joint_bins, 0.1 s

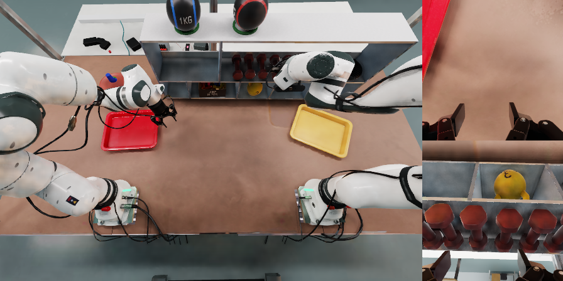R joints 13 -9 7 -139 -63 163 -103, 561 -309 308, 68 -2 -74, -1 100 -4, 88. L joints -28 8 0 -140 -30 140 -36, 375 259 101, -21 -27 -94, 54 -83 12, 63. Camera -46 20 935, 35 1 -94, 0 -100 -1

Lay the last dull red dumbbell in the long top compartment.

130 123 127 125 132 126 125 254 128 128 128 128 128 128 128 182
